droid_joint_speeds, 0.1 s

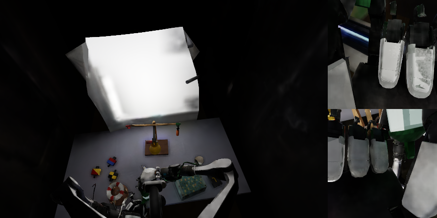R joints -36 -78 58 -61 22 4, 237 74 67, -83 40 -40, -44 -90 1, 46, tips 43 102 67, 45 31 75, 27 72 3, 40 72 -13, 54 69 -27. L joints 84 -66 50 -125 50 -30, 193 103 14, 59 -41 -70, -56 -83 1, 18, tips 30 -84 65, 28 -40 68, 28 -67 7, 43 -64 -4, 59 -60 -15. Camera -71 -33 1175, 65 -4 -76, -9 -100 -3

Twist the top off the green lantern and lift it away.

[0.06, 0.05, -0.07, -0.11, -0.05, 0.13, 0.72, 0.000, 0.000, 0.000, 0.000, 0.000, 0.000, 0.000, 0.000, 0.000, 0.000, 0.000, 0.000, 0.000, 0.000, 0.000, 0.00, 0.00, 0.00, 0.00, 0.00, 0.00, 1.00, 0.000, 0.000, 0.000, 0.000, 0.000, 0.000, 0.000, 0.000, 0.000, 0.000, 0.000, 0.000, 0.000, 0.000, 0.000]
